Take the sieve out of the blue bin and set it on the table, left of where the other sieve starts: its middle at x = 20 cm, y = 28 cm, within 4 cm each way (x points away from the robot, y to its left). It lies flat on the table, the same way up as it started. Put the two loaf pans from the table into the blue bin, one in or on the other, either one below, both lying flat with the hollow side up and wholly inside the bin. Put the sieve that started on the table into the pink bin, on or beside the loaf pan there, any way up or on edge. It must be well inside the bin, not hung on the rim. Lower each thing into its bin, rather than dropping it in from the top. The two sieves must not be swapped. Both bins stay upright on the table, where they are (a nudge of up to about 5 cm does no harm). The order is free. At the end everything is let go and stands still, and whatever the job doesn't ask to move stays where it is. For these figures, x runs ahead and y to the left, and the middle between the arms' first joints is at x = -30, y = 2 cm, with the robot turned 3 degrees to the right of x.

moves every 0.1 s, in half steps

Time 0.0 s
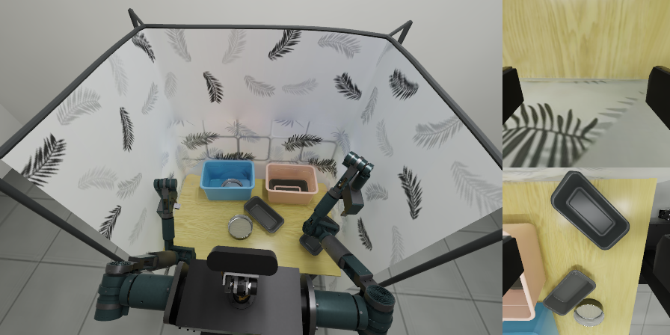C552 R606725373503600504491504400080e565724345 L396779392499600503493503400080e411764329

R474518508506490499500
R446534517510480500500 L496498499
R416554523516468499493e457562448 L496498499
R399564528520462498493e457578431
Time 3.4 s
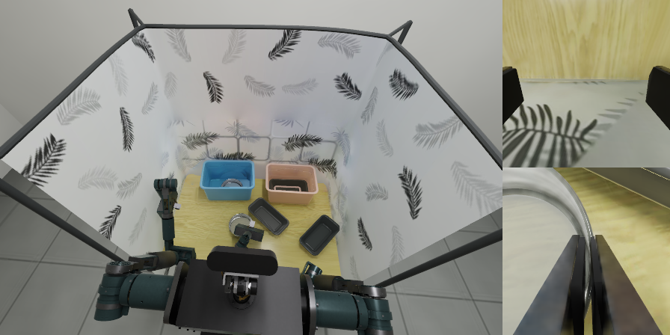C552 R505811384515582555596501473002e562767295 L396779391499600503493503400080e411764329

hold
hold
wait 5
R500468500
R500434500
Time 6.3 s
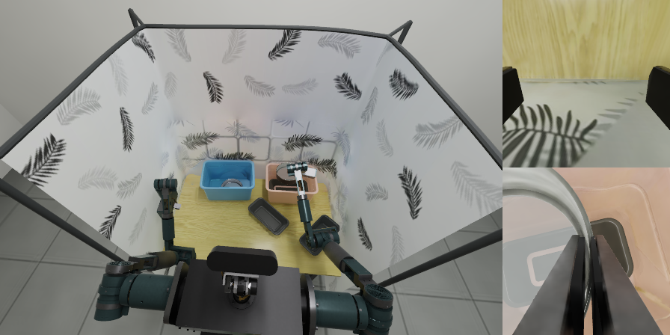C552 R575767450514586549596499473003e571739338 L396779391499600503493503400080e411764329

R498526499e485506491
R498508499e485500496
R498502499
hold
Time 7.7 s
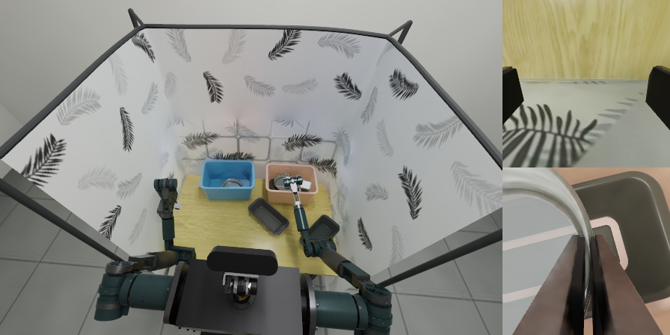C552 R575796450514586548596500472003e569746331 L396779391499600503493503400080e411764329

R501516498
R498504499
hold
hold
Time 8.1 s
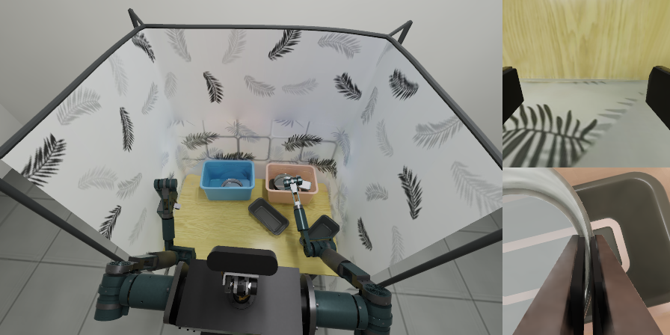C552 R574797451514586549596500472003e569746331 L396779391499600503493503400080e411764329

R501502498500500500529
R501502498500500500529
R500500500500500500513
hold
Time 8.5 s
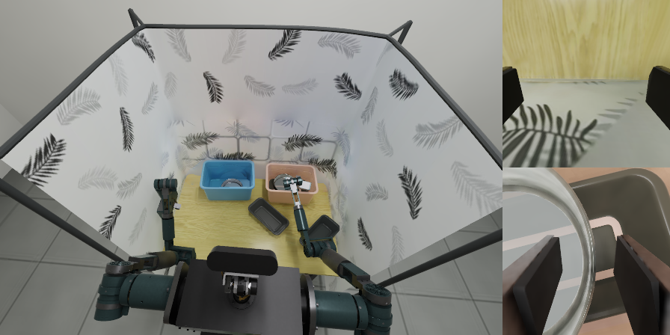C552 R575797450514586549596500472031e568746331 L396779391499600503493503400080e411764329

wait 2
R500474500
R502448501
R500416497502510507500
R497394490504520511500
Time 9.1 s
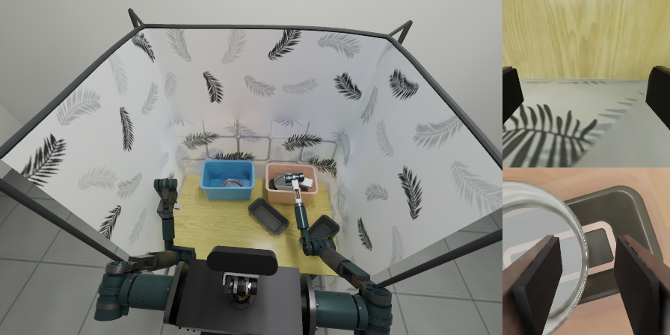C552 R575785449514587548594503467031e567744332 L396779391499600503493503400080e411764329

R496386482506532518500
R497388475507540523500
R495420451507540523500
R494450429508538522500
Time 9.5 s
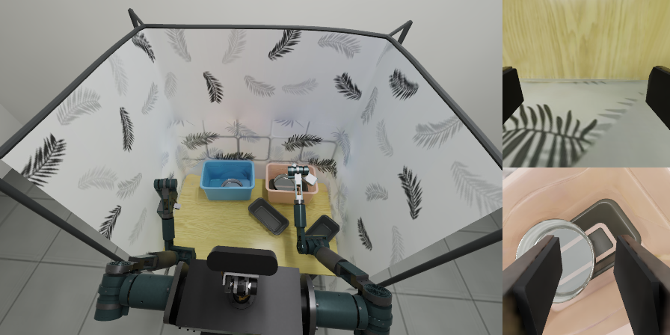C552 R575764440515586548579519442031e560741332 L396779391499600503493503400080e411764329

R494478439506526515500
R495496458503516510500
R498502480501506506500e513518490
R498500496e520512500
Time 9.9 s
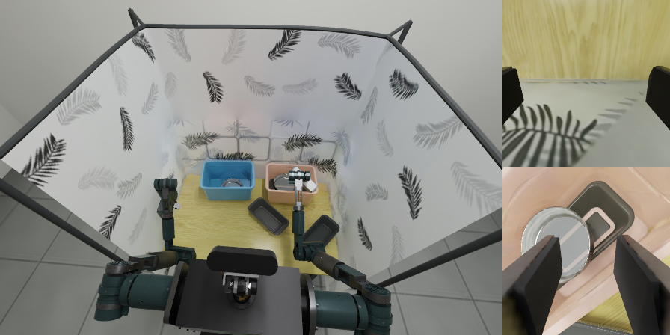C552 R574763433513586548571526435031e557745327 L396779391499600503493503400080e411764329

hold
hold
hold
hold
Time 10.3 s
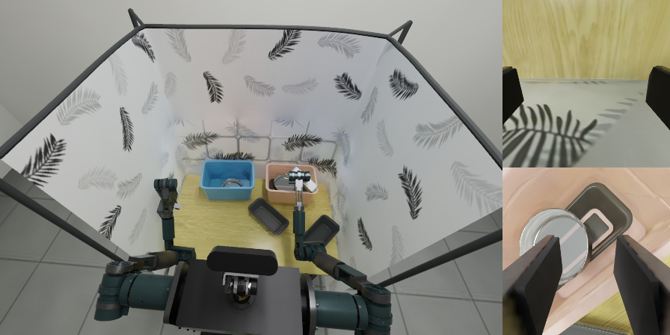C552 R574763433514586548571526434031e557746326 L396779391499600503493503400080e411764329

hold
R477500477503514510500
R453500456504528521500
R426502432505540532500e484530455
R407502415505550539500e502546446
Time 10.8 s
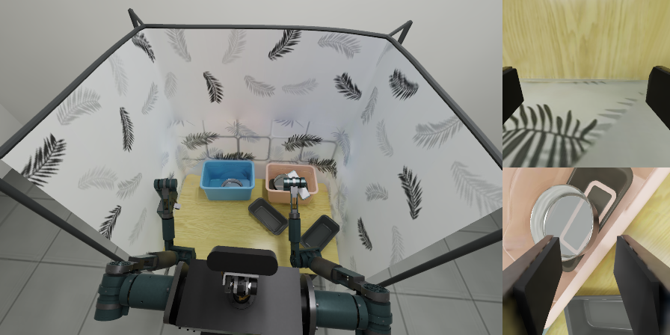C552 R562762422509587548545540420031e553750319 L396779391499600503493503400080e411764329

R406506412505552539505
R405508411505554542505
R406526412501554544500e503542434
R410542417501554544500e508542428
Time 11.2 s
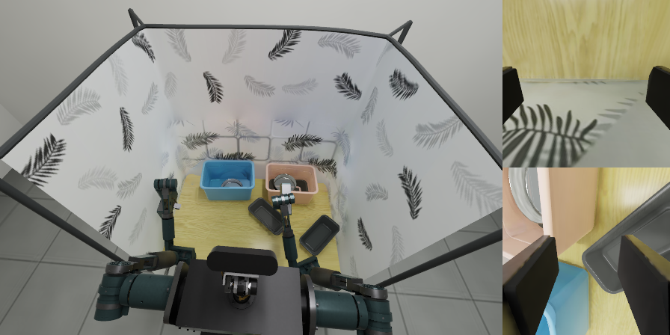C552 R542766403500587549493549413036e552758305 L396779391499600503493503400080e411764329

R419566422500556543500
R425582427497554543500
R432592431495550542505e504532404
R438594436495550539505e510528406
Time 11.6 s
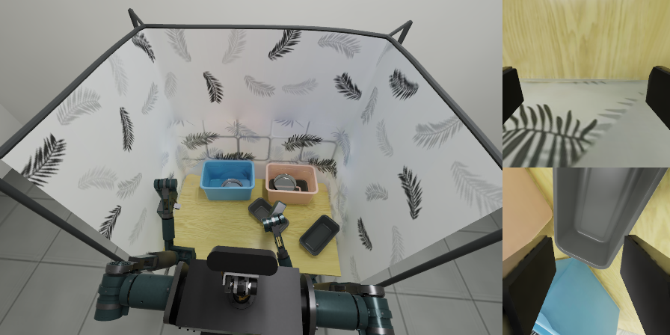C552 R527782389492587549444537426040e552765286 L396779391499600503493503400080e411764329

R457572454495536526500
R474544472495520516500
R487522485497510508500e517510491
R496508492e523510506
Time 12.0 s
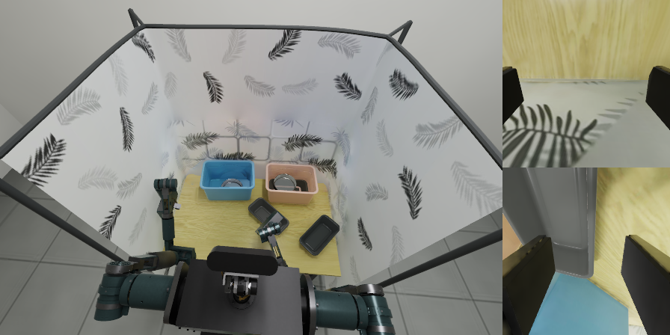C552 R522791383490587548430528434040e553768277 L396779391499600503493503400080e411764329

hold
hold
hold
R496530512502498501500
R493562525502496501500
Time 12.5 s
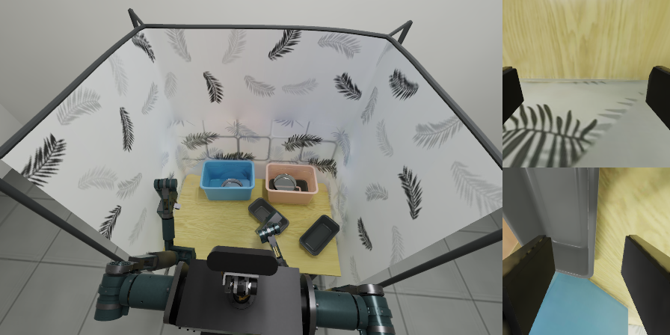C552 R521795385488586549431529433040e556769278 L396779391499600503493503400080e411764329

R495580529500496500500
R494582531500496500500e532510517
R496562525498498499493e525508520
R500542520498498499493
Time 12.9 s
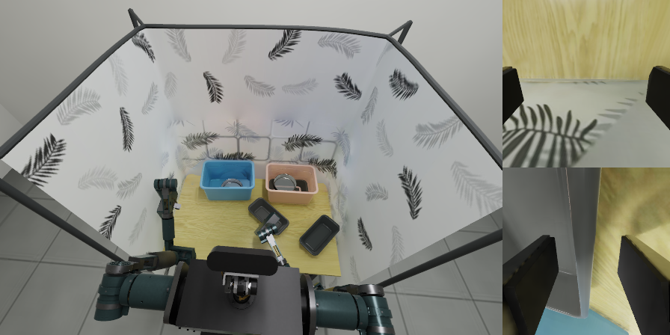C552 R520810391487587548433528431035e560770281 L396779391499600503493503400080e411764329

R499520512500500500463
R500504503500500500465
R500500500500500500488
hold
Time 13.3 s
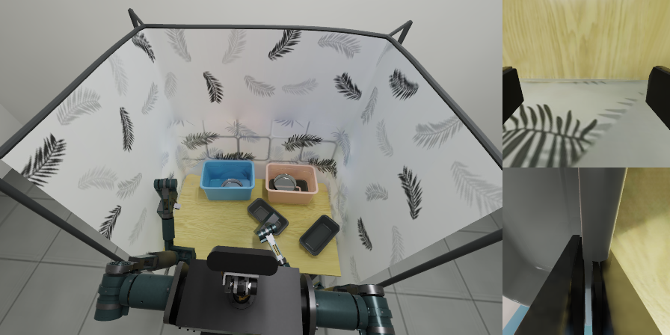C552 R519812392487587548433528431002e560770281 L396779391499600503493503400080e411764329

hold
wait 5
R488472493
R477446487
R474434488494532501498
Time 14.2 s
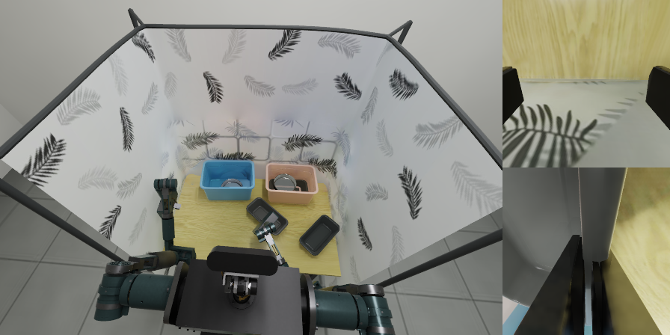C552 R518805390491588547429528435002e558769283 L396779391499600503493503400080e411764329

R482434491490564500498
R483448492494570501498e497478576
R492464501500572497498e515478591
R498494503506572495498
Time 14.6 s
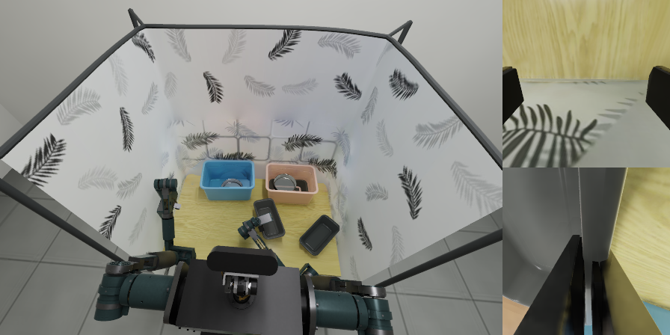C552 R515797388516589542405525481002e553763296 L396779391499600503493503400080e411764329

R498512503509570495498
R498548499505544496498
R501570506505518496498
R500560497501508498498
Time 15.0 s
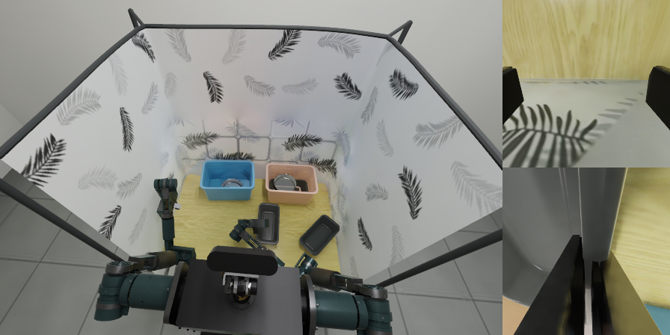C552 R515808388529587539404528510002e554760303 L396779391499600503493503400080e411764329

R500538497
R500516500
hold
hold
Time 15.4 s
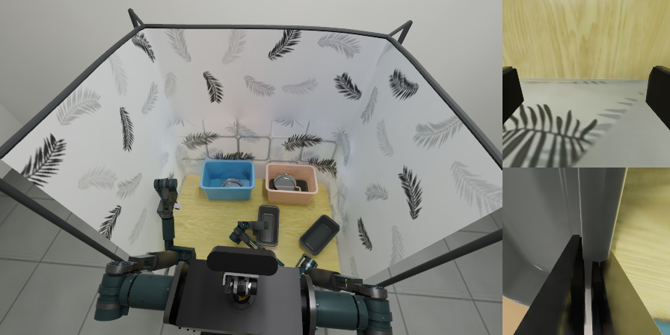C552 R515811388530587539405528511002e554760302 L396779391499600503493503400080e411764329

hold
R500500500500500500530
R500500500500500500530
R500500500500500500513
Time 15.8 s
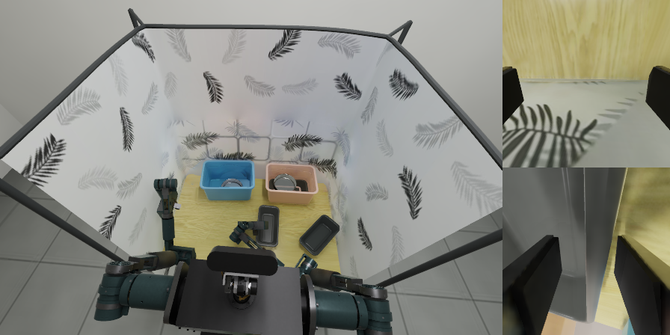C552 R515811388530587539405528511032e554760303 L396779391499600503493503400080e411764329

hold
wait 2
R493478489
R485456481
R490432477
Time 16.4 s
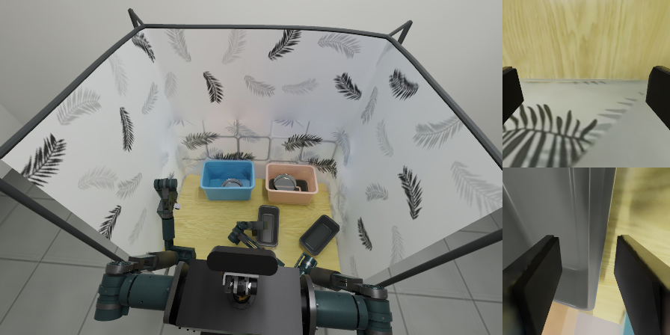C552 R514804385530587538405528511031e555760304 L396779391499600503493503400080e411764329

R500414474
R513440487
R523470500
R517488501
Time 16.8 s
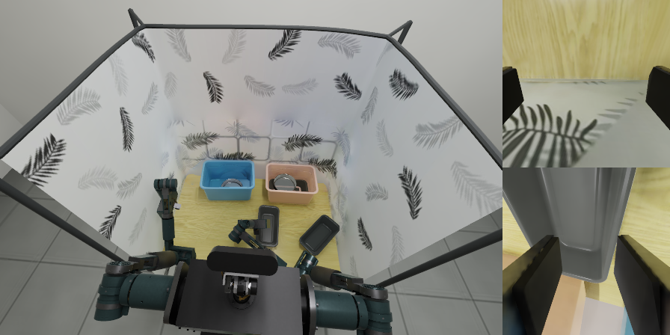C552 R516793382530587539404528511031e556760305 L396779391499600503493503400080e411764329

R504498501e496502492
Re493500492
hold
hold
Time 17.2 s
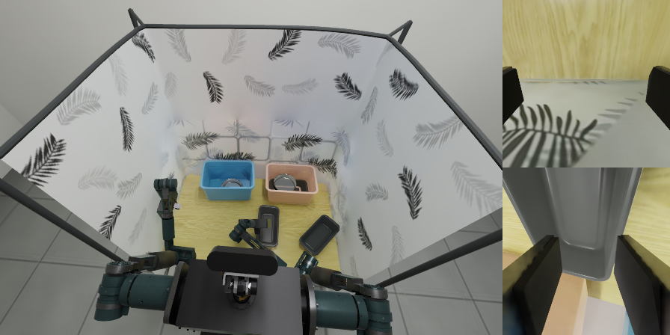C552 R517793383530587539405528511031e557761304 L396779391499600503493503400080e411764329

hold
R531498499503508502500
R565498498507516508500
R599498496509526512500
R623496495509532512500e549538460
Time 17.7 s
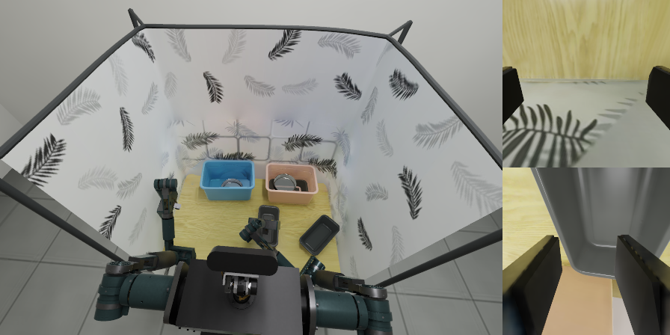C552 R532792382530587540406521526031e564765301 L396779391499600503493503400080e411764329

R633498495505536509505e538528464
R633500492499538507505
R629496494494540501500
R632496494491542495500
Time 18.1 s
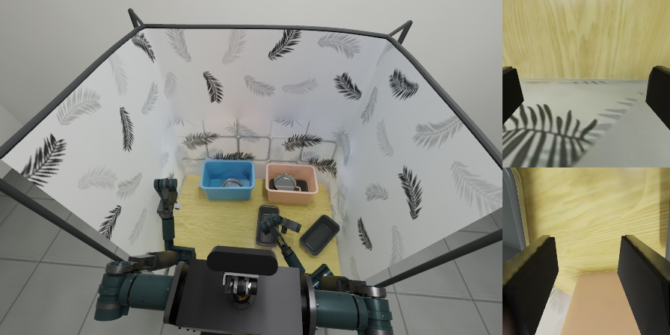C552 R560792380537588528416519551036e571769297 L396779391499600503493503400080e411764329

R628494496491540493505
R622494496489540491505e507494523
R588496498493530492500e502494517
R555498497496518495500
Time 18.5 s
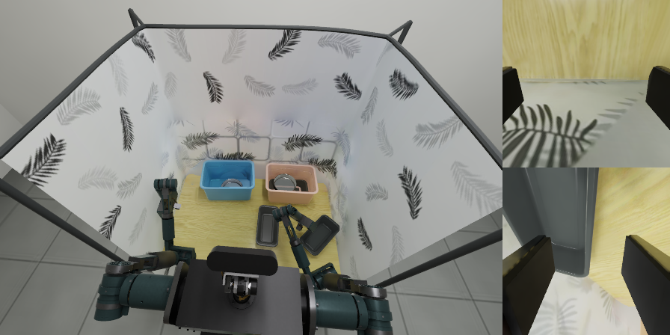C552 R583791379547587512433527569041e573768302 L396779391499600503493503400080e411764329

R527500498497508498500
R510500500
hold
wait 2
R506520505
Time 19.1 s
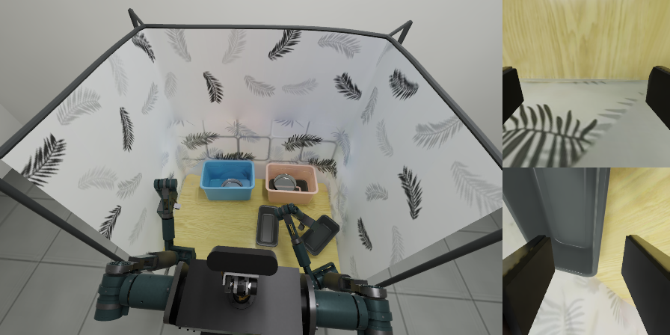C552 R585791380548587510435528570041e574768302 L396779391499600503493503400080e411764329

R514542508
R523560510500498500500
R527572511
R528564507
